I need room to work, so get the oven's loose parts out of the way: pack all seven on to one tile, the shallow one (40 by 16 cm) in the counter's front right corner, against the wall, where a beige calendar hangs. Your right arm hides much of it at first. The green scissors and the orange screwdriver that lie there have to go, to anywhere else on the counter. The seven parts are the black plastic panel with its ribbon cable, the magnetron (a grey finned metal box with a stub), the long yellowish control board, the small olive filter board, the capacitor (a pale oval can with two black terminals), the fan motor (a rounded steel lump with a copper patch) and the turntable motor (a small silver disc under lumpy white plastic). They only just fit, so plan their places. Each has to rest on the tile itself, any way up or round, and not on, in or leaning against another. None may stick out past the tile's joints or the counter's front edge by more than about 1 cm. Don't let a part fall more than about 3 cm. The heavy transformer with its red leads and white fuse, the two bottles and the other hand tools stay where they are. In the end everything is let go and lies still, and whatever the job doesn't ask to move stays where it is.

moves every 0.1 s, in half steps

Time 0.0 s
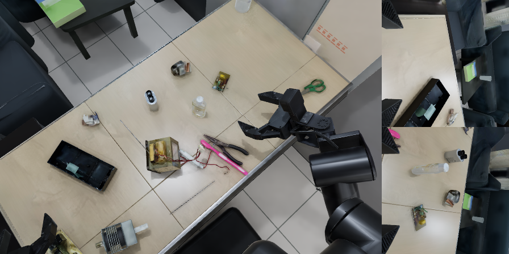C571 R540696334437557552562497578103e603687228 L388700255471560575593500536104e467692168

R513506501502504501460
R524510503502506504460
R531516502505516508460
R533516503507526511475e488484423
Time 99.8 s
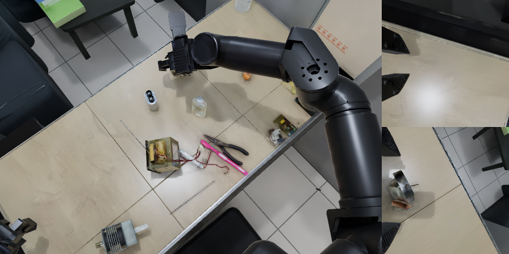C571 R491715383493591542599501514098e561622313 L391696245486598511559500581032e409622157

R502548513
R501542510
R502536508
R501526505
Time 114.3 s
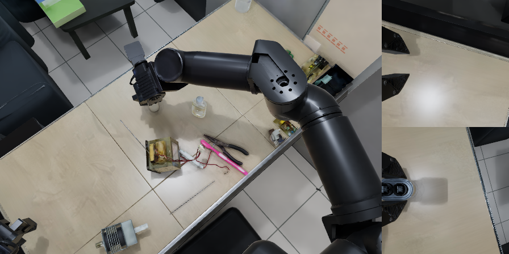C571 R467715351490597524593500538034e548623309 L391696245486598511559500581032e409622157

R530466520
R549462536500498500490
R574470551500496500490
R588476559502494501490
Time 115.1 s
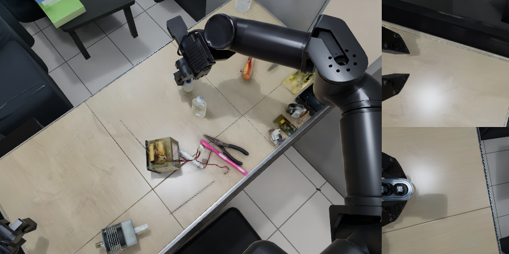C571 R499709367489597523589500546034e572616314 L391696245486598511559500581032e409622157

R606492498500492500490
R606492479499492502490
R597492458501492503490
R591492445502492501490
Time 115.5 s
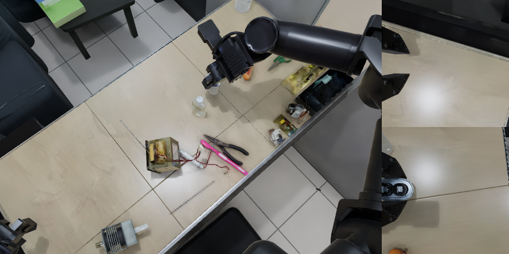C571 R521708361487597522586500552034e595615311 L391696245486598511559500581032e409622157

R585494432499492502490
R585492432499492502490
R585494432502492501490
R582494432502492501490
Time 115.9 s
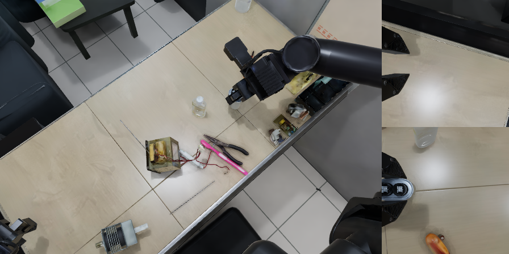C571 R539708347486597521582500557034e616616302 L391696245486598511559500581032e409622157

R583494431499492502490
R584494433499492502490
R571496442501494503490
R559498451501496503490
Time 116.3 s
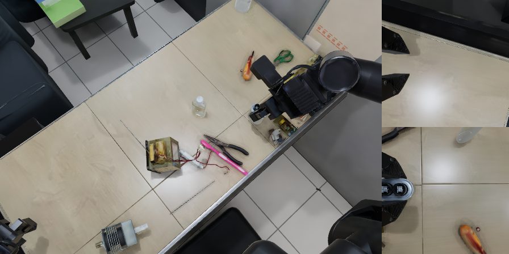C571 R556708333485597519579500562034e631620288 L391696245486598511559500581032e409622157

R539502465
R523504481502498501490
R508502491
R502500497
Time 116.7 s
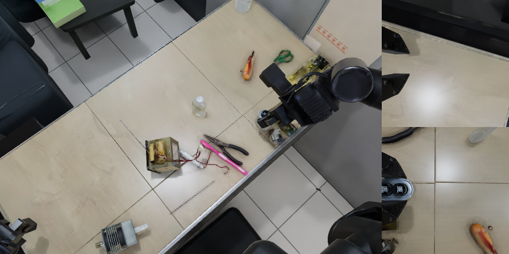C571 R560709329484597520578500563034e636621283 L391696245486598511559500581032e409622157

hold
hold
R500508500
R500518500
R501524498
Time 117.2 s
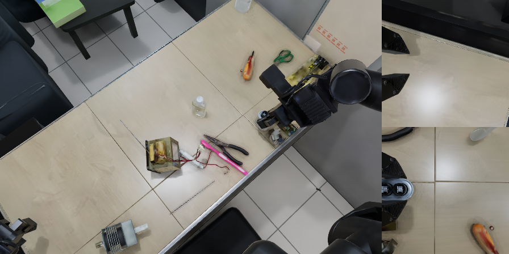C571 R560711330484597520578500563034e636621283 L391696245486598511559500581032e409622157

R499526497
R498520499
R499512497
R500504500
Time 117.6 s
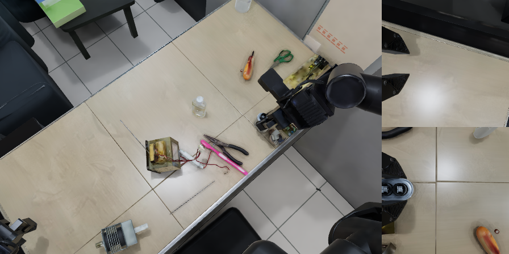C571 R560715329484597520578500563034e636621283 L391696245486598511559500581032e409622157

hold
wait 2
R499500502500500500516
R499498502500500500516
R499490502500500500514
